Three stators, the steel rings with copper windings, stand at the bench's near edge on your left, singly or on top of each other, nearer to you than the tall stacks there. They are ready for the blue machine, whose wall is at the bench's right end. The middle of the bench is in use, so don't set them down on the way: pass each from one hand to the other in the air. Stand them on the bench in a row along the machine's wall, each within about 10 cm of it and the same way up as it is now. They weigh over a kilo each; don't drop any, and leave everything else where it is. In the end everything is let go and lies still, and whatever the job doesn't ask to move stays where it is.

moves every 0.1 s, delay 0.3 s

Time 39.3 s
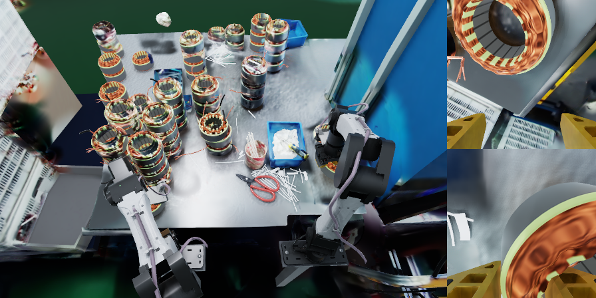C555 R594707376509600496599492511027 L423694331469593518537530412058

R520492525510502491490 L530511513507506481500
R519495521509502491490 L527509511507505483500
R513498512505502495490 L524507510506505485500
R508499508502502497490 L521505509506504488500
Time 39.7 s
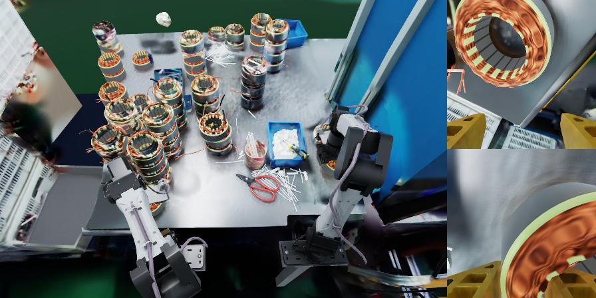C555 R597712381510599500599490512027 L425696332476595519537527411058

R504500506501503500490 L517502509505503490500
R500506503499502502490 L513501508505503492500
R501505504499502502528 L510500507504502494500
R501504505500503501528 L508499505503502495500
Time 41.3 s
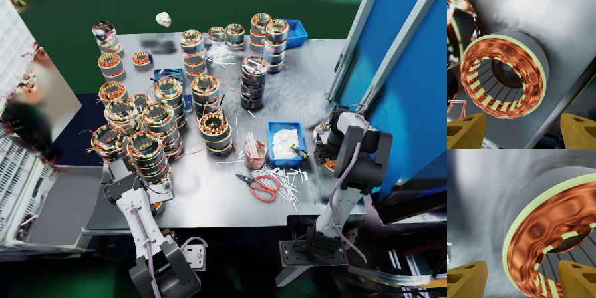C555 R597711379509599494599491514053 L431698335490596526537527411058

R502480514507502500500
R502482514508502500500
R502484513508502500500
R502484513507502500500
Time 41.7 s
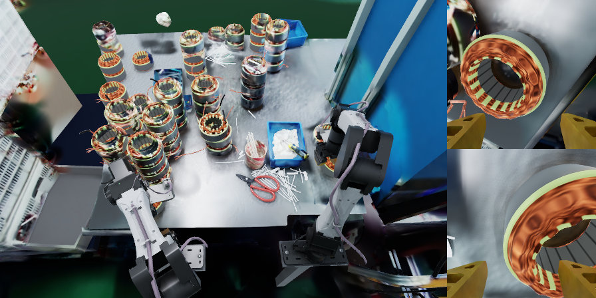C555 R597709379509599494599492514053 L431698335490596526537527411058

R502484513507502500500
R502485513507502500500
R501487510506502500500
R500492506504502501500
R500497503502502501500
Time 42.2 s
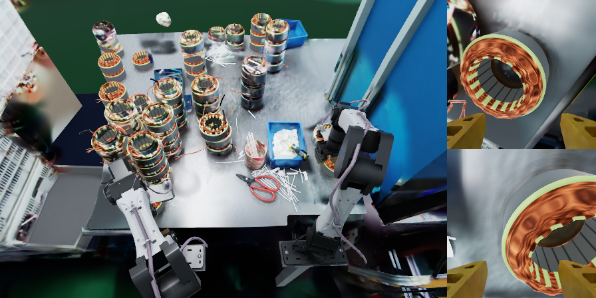C555 R597707381510599496599491513053 L431698335490596526537527411058

hold
hold
hold
hold
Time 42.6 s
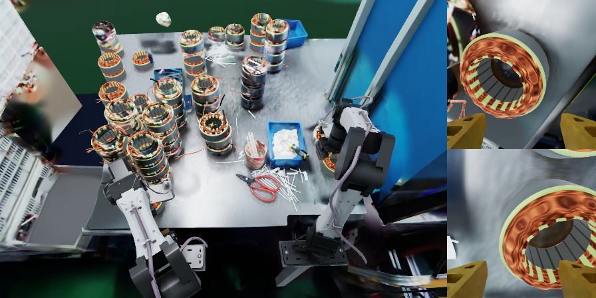C555 R597705382510600500599490511053 L431698335490596525537527411058

hold
L500508500499500500500
L499517501498499500500
L500525500496499499500
L504533495494499497500
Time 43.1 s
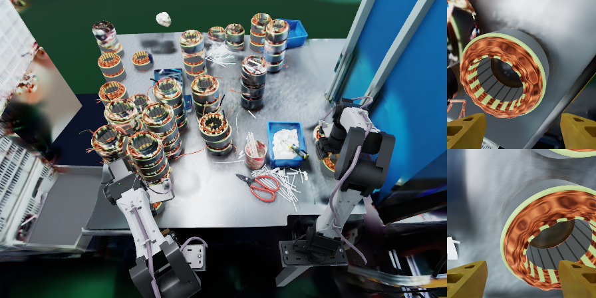C555 R597705382510600500599491511053 L430698335490596525537527411058

L504537495495499497500
L504540496496499498500
L505538495496500497500
L506534493496499497500
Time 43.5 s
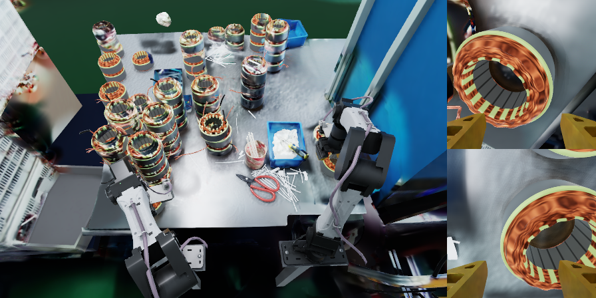C555 R597705382510600500599491511053 L429705337489596524537527411058

L506523494497500498500
L507514493498500498500
L506509494
L506508495
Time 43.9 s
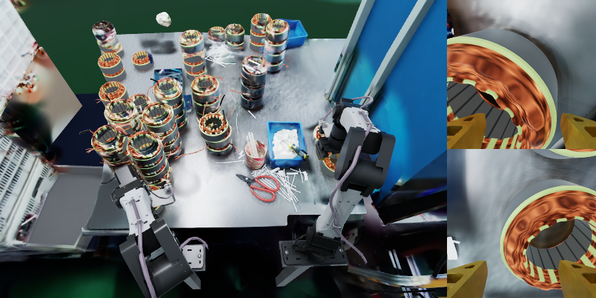C555 R597705382510600500599491511053 L428714337489597523538525411058

L506508495499500498460
L506508495498500498460
L505506497499500499463
L504505498500499499470
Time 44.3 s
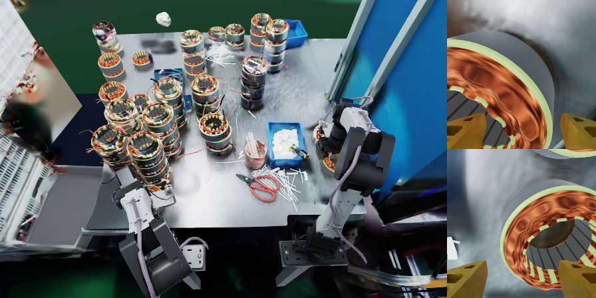C555 R597705382510600500599491511053 L429715336490597522538524411038

L504505498499500498471
L504505498499500498471
L501498501503500500490
L497491504506500501490
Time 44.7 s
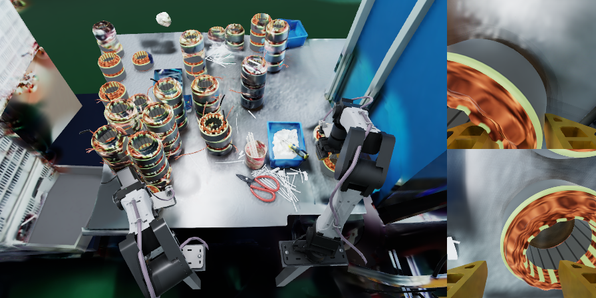C555 R597705382510600500599491511053 L429715336489597522538524411031

R498491500500501500492 L495481503507500502490
R497482500500502500492 L494472502508501502490
R490474500501506501500 L496461499508502503490
R484469500503509502500 L496451502511502504490
R478467500505513503500 L504447510515503507490
R472466502506515504500 L509445519520502510490
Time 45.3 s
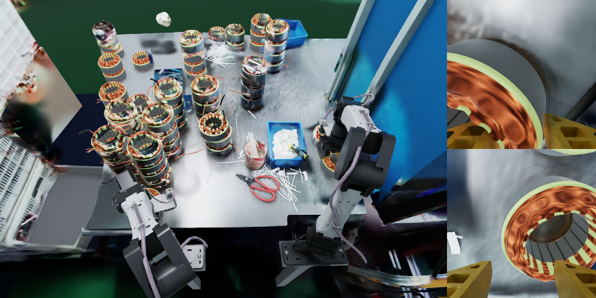C555 R597701382509600497599491509046 L431715330492598517540519410030

R469467502506516505500 L514446530524502512490
R468468501505517506500 L520450533524499511490
R468469500505518506500 L523454533522495509490
R469469500505518506500 L524456531522491508490
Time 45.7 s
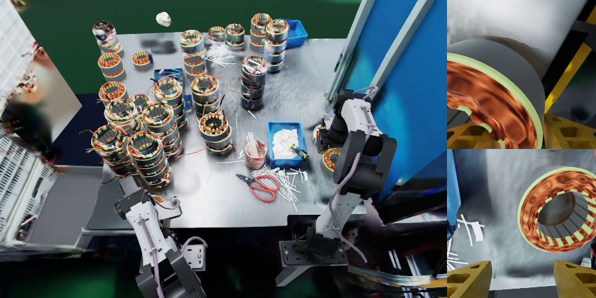C555 R591691381506600499600494496046 L438710325492598519534520408030

R467471499505519506500 L523455532523487507490
R500500500500500500500 L500500500500500500490
R500500500500500500500 L500500500500500500490
R501503497498498500500 L492500499
